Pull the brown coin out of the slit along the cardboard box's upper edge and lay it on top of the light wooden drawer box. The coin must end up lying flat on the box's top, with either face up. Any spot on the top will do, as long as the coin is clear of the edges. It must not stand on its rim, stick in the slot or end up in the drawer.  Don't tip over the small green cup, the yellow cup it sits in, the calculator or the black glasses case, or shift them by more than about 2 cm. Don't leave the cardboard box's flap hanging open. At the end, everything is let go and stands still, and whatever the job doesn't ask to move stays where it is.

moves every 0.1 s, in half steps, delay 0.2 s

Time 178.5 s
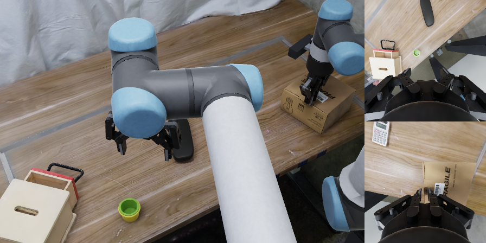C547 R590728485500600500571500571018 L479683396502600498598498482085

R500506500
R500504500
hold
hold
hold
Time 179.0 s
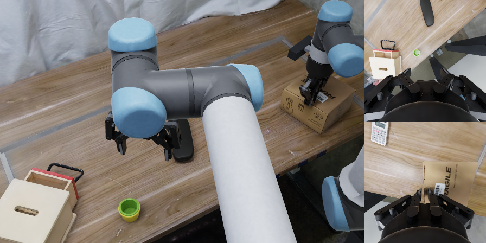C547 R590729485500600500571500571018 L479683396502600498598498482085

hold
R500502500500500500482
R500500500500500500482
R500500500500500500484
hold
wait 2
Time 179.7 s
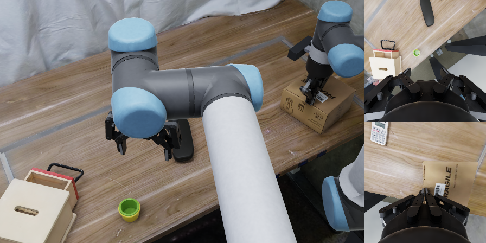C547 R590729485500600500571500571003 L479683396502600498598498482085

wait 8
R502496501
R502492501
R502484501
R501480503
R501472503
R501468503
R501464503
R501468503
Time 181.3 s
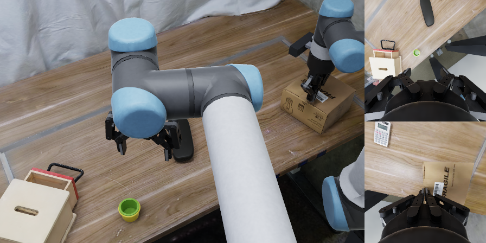C547 R590725485500600500571500571003 L479683396502600498598498482085

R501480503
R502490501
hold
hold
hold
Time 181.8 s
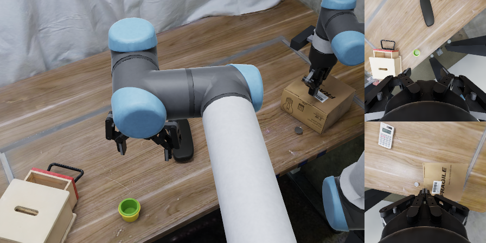C547 R591721485500600500571500571001 L479683396502600498598498482085

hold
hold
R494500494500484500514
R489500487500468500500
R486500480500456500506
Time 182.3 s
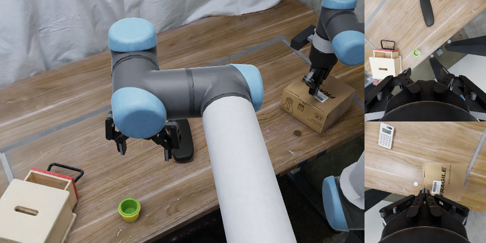C547 R591720485500600500570500571002 L479683396502600498598498482085

R487502478500456500494
R485504477500456500500
R485506477500456500504
R484506479500456500509
R486508480500454500509
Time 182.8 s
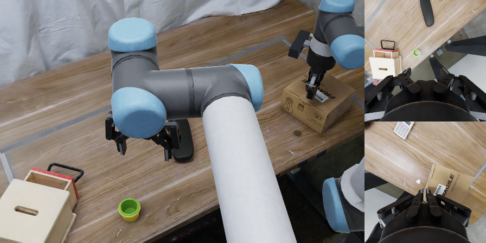C547 R588720481500600500544500590009 L479683396502600498598498482085

R486512480499454502508
R488516481499456502500
R487518483500456500508
R489518484500456500505
R489522487500454500508
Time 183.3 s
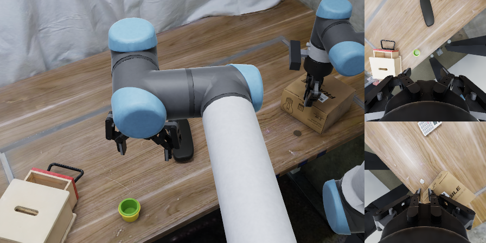C547 R586722478500600500511500599022 L479683396502600498598498482085

R493524489498456499505
R493526491498456499508
R495526492498456499505
R495528492500456500509
R497528494500456500505
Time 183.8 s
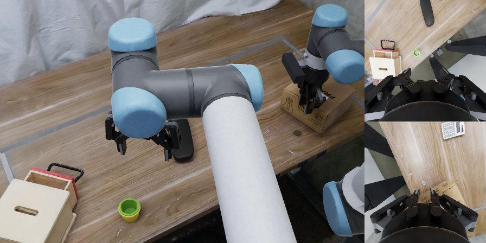C547 R584727476500600500476500597032 L479683396502600498598498482085

R496528495500456500509
R498528496498454499500
R498530496498454499505
R499528497497456501500
R498530496499470502500
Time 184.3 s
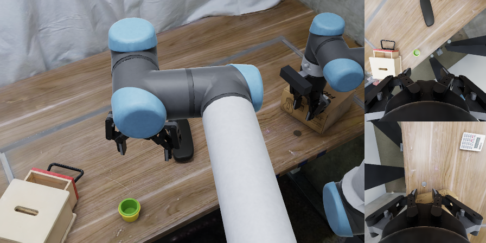C547 R584732475500600501444500583044 L479683396502600498598498482085

R498532496500486500500
R499532495500496500500
R499530497
R500526496497496501500
R499524497
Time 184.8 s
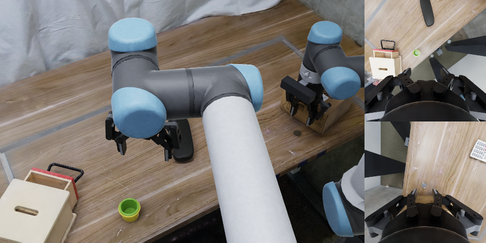C547 R584737475500600501431499572045 L479683396502600498598498482085

R499520495
R498520496
R499518495
R499518497
R498516496
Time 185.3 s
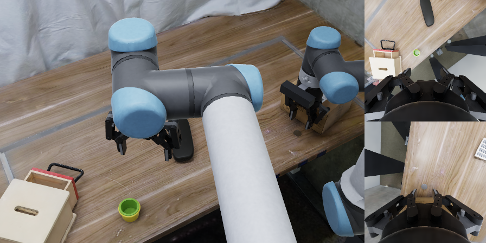C547 R584741475500600500430500571045 L479683396502600498598498482085

R498516496
R499514495
R500514496
R499512497
R499512497
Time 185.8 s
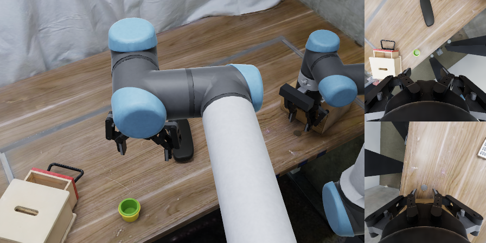C547 R584744475500600500430500571045 L479683396502600498598498482085

R498512496
R499512495
R498510496
R498510496
R499510497
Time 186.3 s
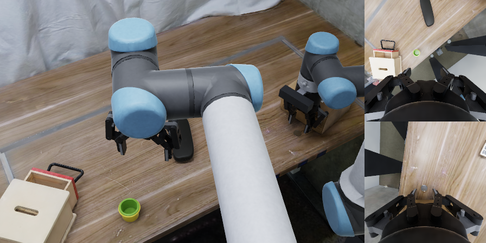C547 R584745475500600500430500571045 L479683396502600498598498482085

R499510497
R498510496
R498510496
R499510495
R499510495
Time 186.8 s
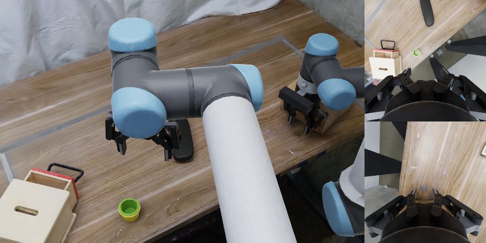C547 R584746475500600500430500571045 L479683396502600498598498482085

R499510495
R499508497
R499506497
R499504497
R498504496
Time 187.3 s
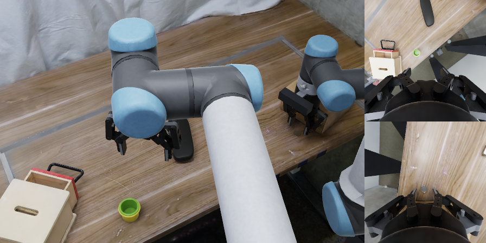C547 R584747475500600500430500571045 L479683396502600498598498482085

R498504496
R499504497
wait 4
R500502500
R500504500
R501506498
R499508497
R499506497
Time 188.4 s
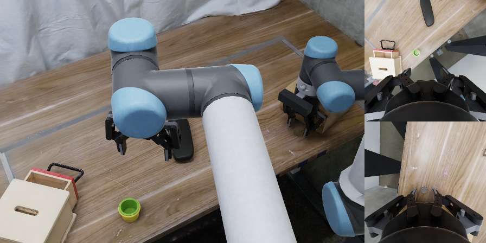C547 R584748475500600500430500571045 L479683396502600498598498482085

R500506500
R500506500
R500506500
R500506500
R500504500
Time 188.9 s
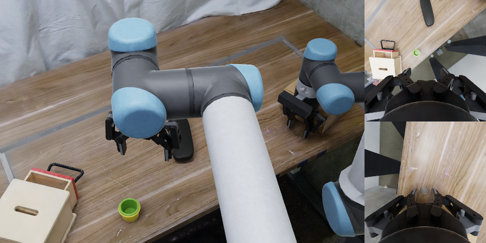C547 R584750475500600500430500571045 L479683396502600498598498482085

R501506498
R501506498
R501506498
R500504500
hold
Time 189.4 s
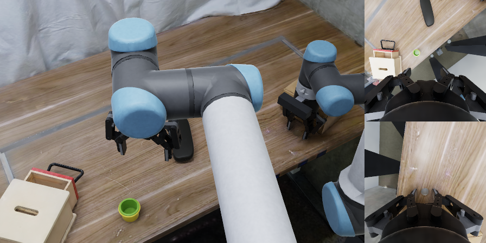C547 R584751474500600500430500571045 L479683396502600498598498482085

hold
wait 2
R500500500500498500495
R500500500500498500495
R500500500500500500460
R500500500500500500460
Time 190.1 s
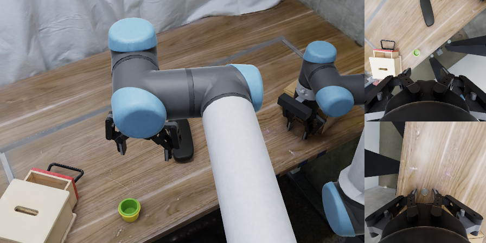C547 R584752474500600500429500571042 L479683396502600498598498482085

R500500500500500500463
R500500500500500500472
R500500500500500500479
R500498500500500500479
R501498498500500500478
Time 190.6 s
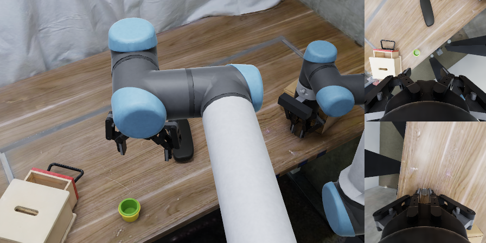C547 R584751474500600500430500571022 L479683396502600498598498482085

hold
hold
hold
hold
hold
